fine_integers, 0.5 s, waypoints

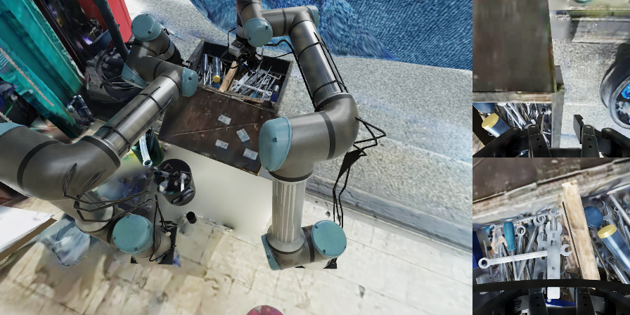R 628 -37 310, 0 0 -100, 54 84 0, 40. L 618 214 314, 41 -13 -90, 32 95 1, 48. Camera -175 -9 1088, 47 0 -88, 2 -100 1
62846,-3749,31002,-8805,-30141,32,4043,61758,21374,31442,4409,26652,-918,4845

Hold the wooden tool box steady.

62378,-3817,28313,-8896,-30117,87,4058,62362,20940,29726,4405,26677,-881,85
